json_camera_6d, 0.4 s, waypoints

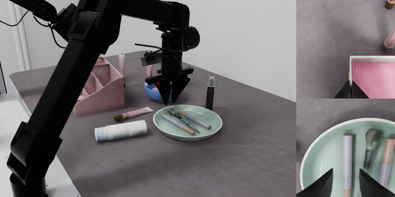R 64 5 823, -1 91 41, 79 -24 56, 29. L -214 -159 1117, 59 60 53, 38 37 -85, 2. Camera 415, 0 -92 -40
{"right": {"position": [0.064, 0.005, 0.823], "rotation": [-0.609, -0.328, 0.722, 0.793, -0.238, 0.561], "gripper": 0.029}, "left": {"position": [-0.214, -0.159, 1.117], "rotation": [0.710, -0.704, 0.010, 0.381, 0.373, -0.846], "gripper": 0.002}}

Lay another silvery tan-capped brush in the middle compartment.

{"right": {"position": [0.067, 0.055, 0.843], "rotation": [-0.609, -0.322, 0.724, 0.793, -0.246, 0.557], "gripper": 0.029}, "left": {"position": [-0.213, -0.160, 1.117], "rotation": [0.713, -0.701, 0.007, 0.378, 0.375, -0.846], "gripper": 0.000}}
